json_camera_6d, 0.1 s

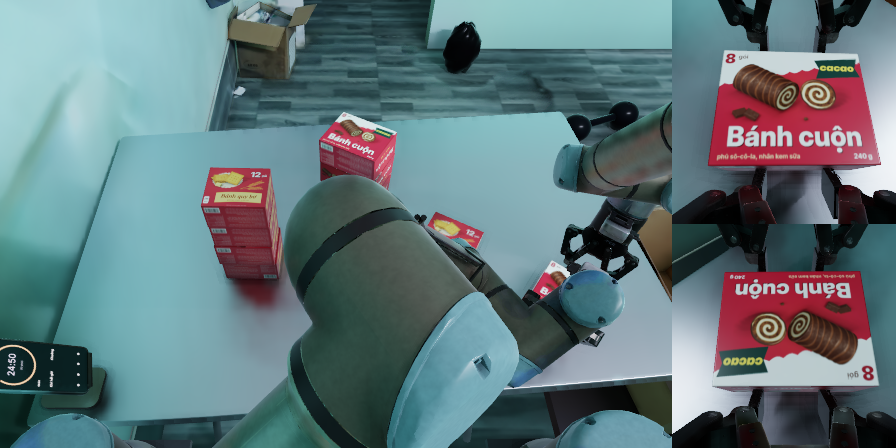R 488 110 990, -27 81 52, -79 -50 37, 48. L 412 186 930, 26 29 92, 78 50 -37, 48. Camera 884, 0 -61 -79
{"right": {"position": [0.488, 0.110, 0.990], "rotation": [-0.558, 0.304, -0.772, -0.785, -0.496, 0.372], "gripper": 0.048}, "left": {"position": [0.412, 0.186, 0.930], "rotation": [0.567, -0.818, 0.096, 0.783, 0.498, -0.373], "gripper": 0.048}}

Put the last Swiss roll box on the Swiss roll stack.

{"right": {"position": [0.486, 0.113, 0.987], "rotation": [-0.557, 0.304, -0.773, -0.785, -0.495, 0.372], "gripper": 0.049}, "left": {"position": [0.414, 0.184, 0.932], "rotation": [0.568, -0.817, 0.099, 0.783, 0.499, -0.373], "gripper": 0.048}}
